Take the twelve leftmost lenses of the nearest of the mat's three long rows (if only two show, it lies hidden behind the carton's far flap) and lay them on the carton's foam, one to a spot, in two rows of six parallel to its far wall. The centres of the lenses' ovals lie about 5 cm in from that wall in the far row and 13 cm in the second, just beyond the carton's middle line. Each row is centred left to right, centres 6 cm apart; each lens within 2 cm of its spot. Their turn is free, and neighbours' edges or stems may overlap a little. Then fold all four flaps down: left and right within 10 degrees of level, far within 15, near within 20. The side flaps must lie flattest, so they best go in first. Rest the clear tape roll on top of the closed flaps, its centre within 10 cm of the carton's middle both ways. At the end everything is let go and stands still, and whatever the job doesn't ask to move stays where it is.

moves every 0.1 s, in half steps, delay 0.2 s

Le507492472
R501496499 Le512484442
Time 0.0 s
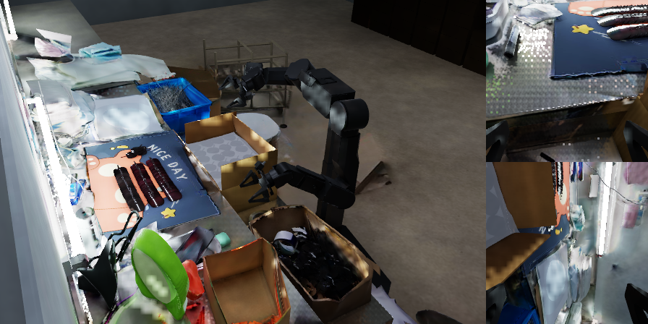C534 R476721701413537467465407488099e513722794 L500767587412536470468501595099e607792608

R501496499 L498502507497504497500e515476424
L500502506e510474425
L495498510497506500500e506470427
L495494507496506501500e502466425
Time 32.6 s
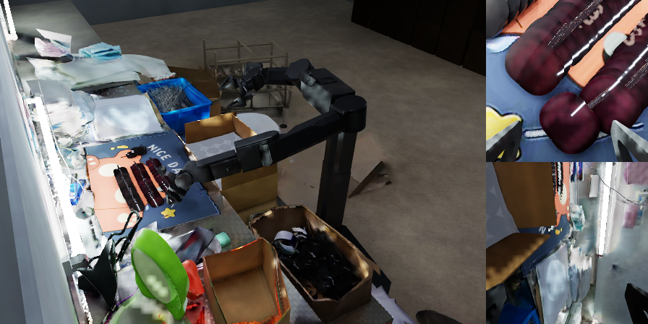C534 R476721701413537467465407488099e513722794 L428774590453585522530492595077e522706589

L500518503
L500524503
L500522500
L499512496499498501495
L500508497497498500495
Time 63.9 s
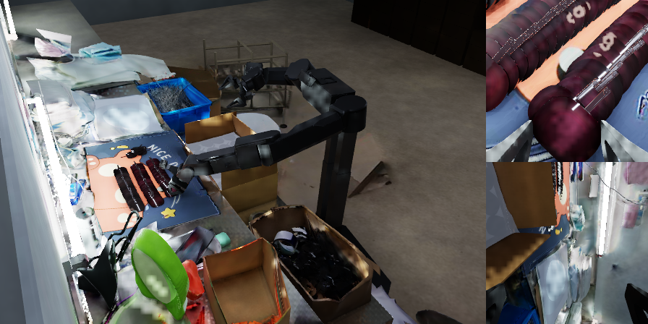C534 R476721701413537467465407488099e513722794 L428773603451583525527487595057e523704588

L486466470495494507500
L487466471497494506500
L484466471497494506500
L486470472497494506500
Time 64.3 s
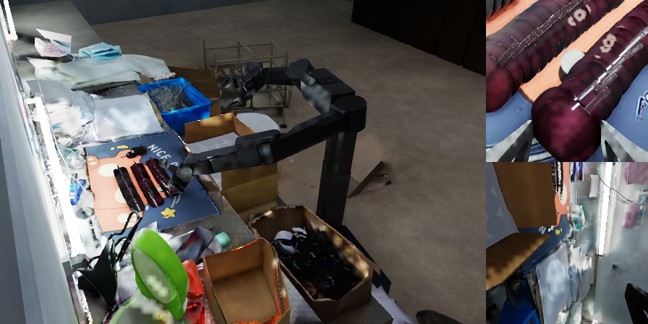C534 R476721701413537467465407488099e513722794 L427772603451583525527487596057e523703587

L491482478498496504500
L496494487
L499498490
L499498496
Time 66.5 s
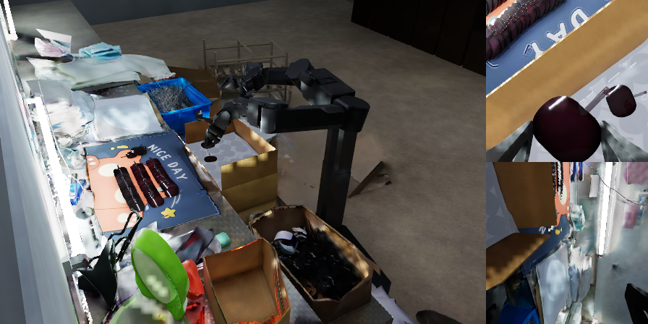C534 R476721701413537467465407488099e513722794 L463751649452588503519507598057e526679591

L528612515498504491500e480580510
L519570521499506496500
L512550519
L509538513
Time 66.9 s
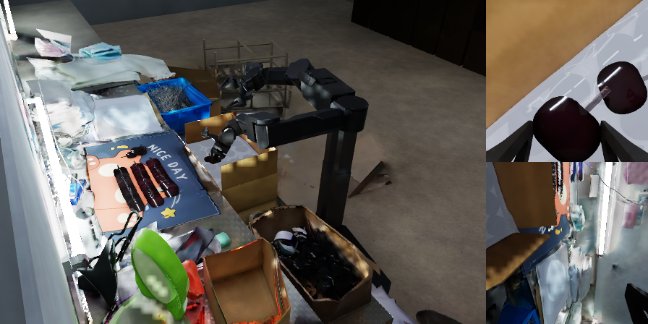C534 R476721701413537467465407488099e513722794 L467772650456590503520506598057e521692593

L508536512
L511530515499502496514
L512522516500502494507
L511514517
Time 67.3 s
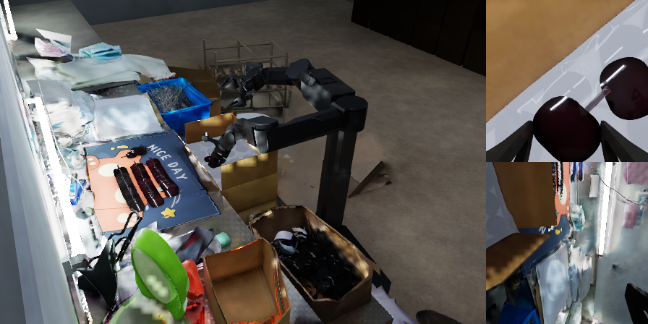C534 R476721701413537467465407488099e513722794 L467776650456590503520507598062e521696593

L511512515
L512512516
L512514516
L509512513
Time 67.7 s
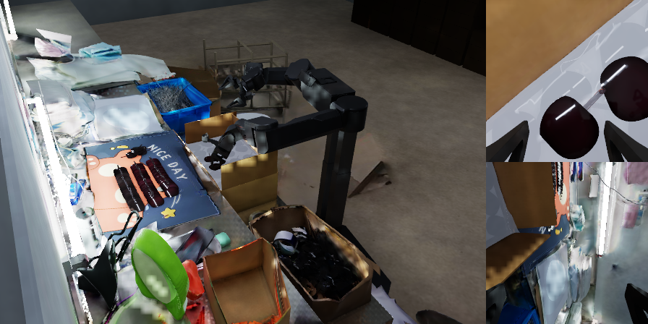C534 R476721701413537467465407488099e513722794 L467776650456590503520507598065e520696594

L507508507
L503504500
hold
hold
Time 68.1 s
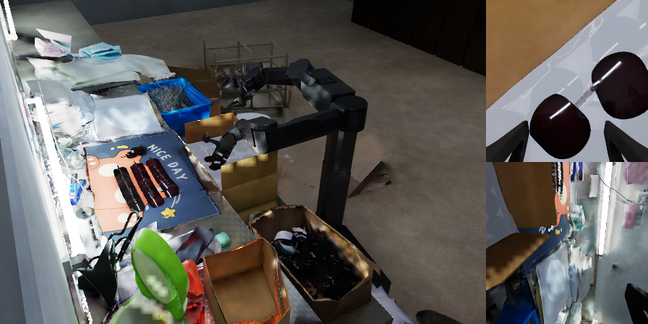C534 R476721701413537467465407488099e513722794 L468778652457590504521506597064e520696594

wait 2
L500478500
L500454500
L494408500
L487366498500502506500
L472344485504504510500
L466350463507502507500
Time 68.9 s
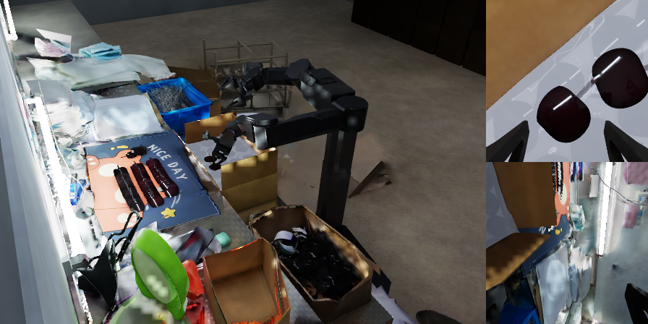C534 R476721701413537467465407488099e513722794 L468766652459591502521507597064e522689593

L443396414514496506504
L417432383518494508500
L403468350518488508507
L402484346518488508505
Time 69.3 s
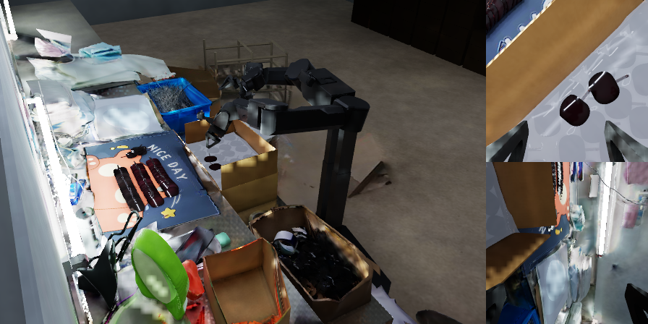C534 R476721701413537467465407488099e513722794 L460746644458590513528499596067e528677587

L407504352518488505507
L404510351517488506505
L408538367513486505505
L410566379508486506500
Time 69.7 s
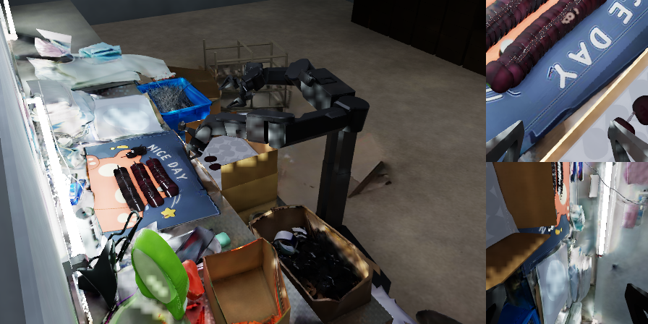C534 R476721701413537467465407488099e513722794 L443747621456586525530488595075e531684579

L431592422504488502500
L445598458501490501500
L461572476
L470554470499494501500
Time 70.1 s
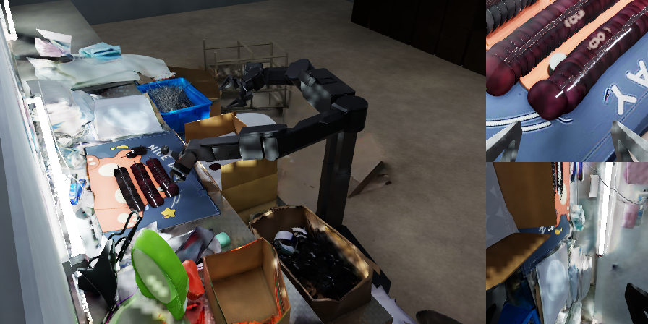C534 R476721701413537467465407488099e513722794 L430764606454584527527484595077e526697584

L482532468499494501500
L490524474499492501500
L496512487
L499504493
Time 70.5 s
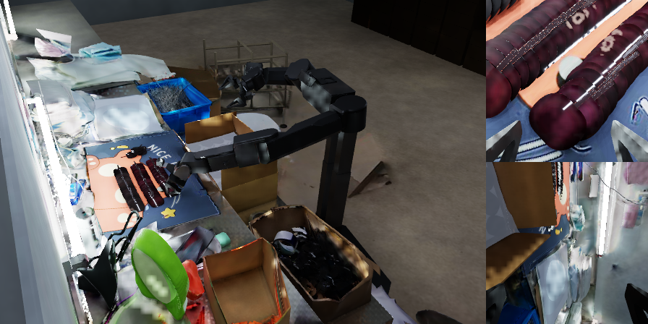C534 R476721701413537467465407488099e513722794 L426773603453584526524484596077e521705591

L499498499
L497496497
L499496499
L499496499
L499496499
L499496499
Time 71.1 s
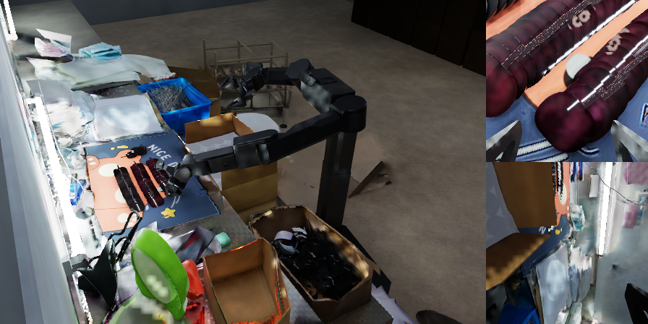C534 R476721701413537467465407488099e513722794 L426773602453584525524485596077e521706591

L499496499
L499496499
hold
L499508499
L497518500499500501500
L499524499
L503530503
L504524502499500499495
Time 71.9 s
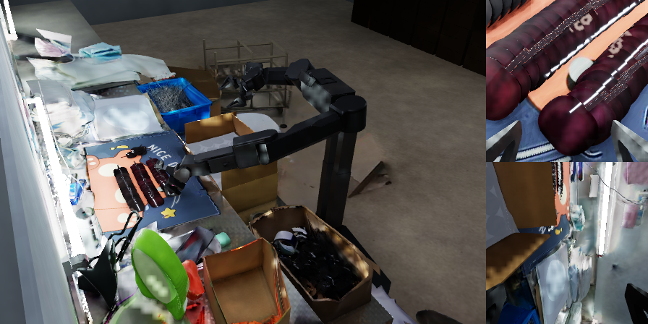C534 R476721701413537467465407488099e513722794 L425774602451584525524485596077e521707592

L501514499499498499495
L503508500499500499494
L501508501499500499494
L504508502499500499494
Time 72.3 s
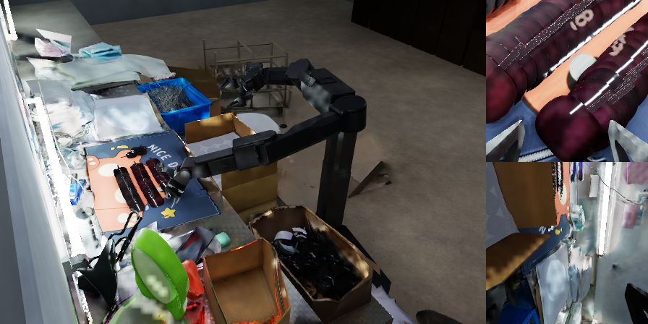C534 R476721701413537467465407488099e513722794 L425776602451584525524486596071e520708593

L503508500499500499494
L504508502501502499494
L503506503501502499494
L501506499500498500494
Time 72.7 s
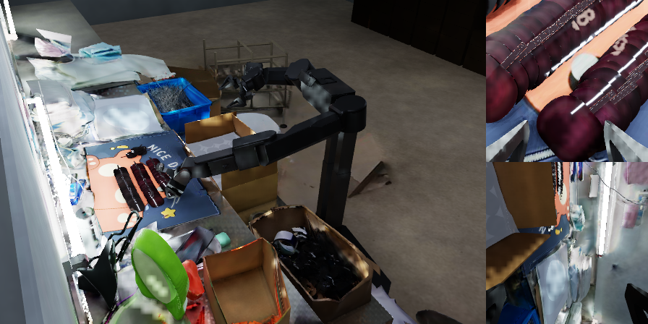C534 R476721701413537467465407488099e513722794 L425777603452584525524486596061e520708593

L500504500500498500494
L503504503501502499494
L503502503501502499495
L501504499500500500495
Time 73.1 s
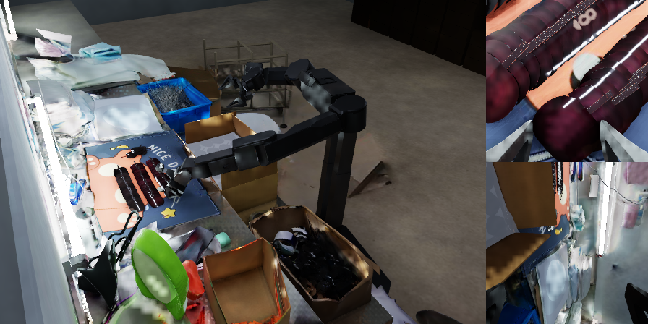C534 R476721701413537467465407488099e513722794 L425777602451584525524486596057e520708593

L499492493499500501507
L498480489
L492464483498498504500
L487448482497500508500
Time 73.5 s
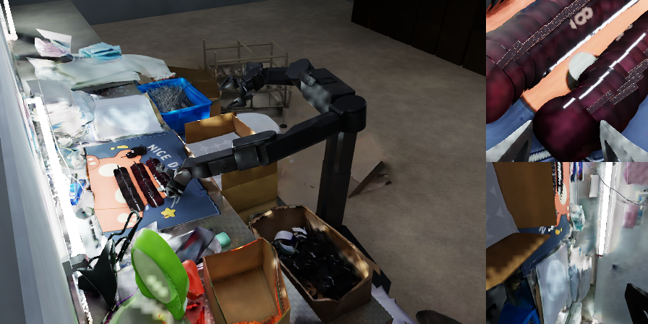C534 R476721701413537467465407488099e513722794 L425777602452584525524486596057e520708593

L487442482498500510500
L484438477497500508500
L488454481498500507500
L492472486
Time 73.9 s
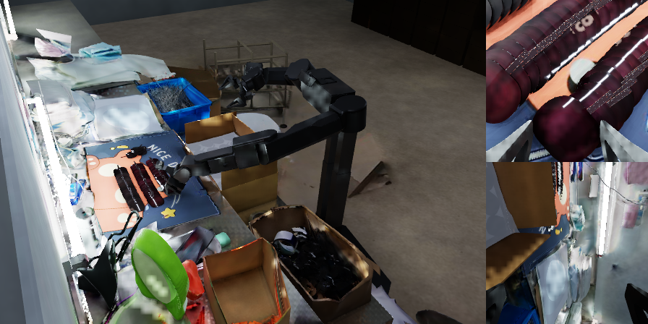C534 R476721701413537467465407488099e513722794 L424771602450583524525487596057e521706592

L495478486
L496478484
L495478486
L496478487
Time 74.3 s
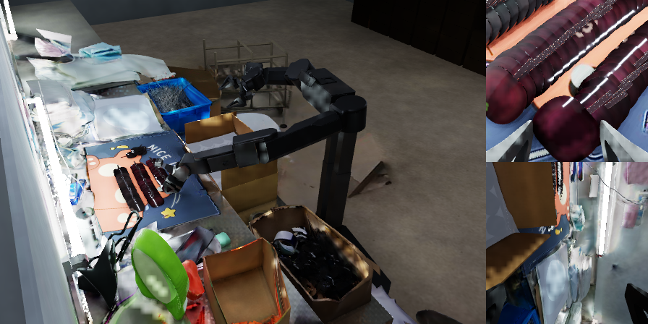C534 R476721701413537467465407488099e513722794 L424771601449583524524488596057e521705592

L495480488
L498486491
L499494499
hold
